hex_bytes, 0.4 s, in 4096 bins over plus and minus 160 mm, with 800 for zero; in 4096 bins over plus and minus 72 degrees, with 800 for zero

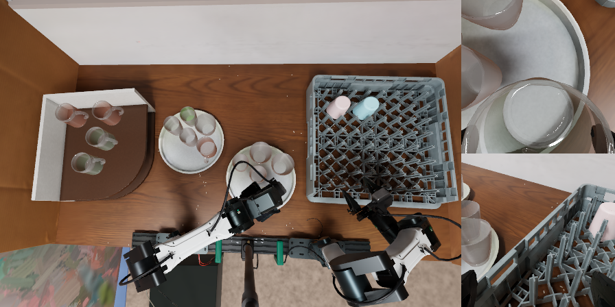R 343 835 58, -47 25 84, 87 0 49, 72. L 59 898 29, 34 91 25, 59 0 -80, 71. Camera 1042, -6 98 20, 100 6 0

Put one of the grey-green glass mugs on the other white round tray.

80080080080080080040E7017F6A158087FF806608
